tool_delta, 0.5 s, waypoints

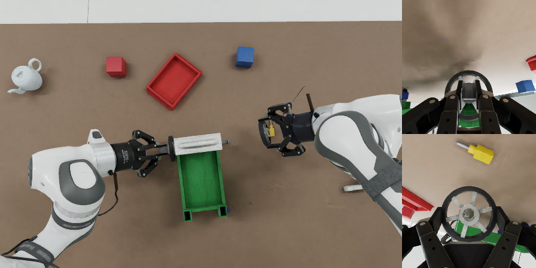R 181 787 93, -64 77 -2, 33 24 -91, 80. L -118 817 47, 72 67 18, -12 -12 98, 21. Camera 873, 0 99 12, 100 0 0

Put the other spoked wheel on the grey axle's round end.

R466505579512446529460 L501501500500500500479
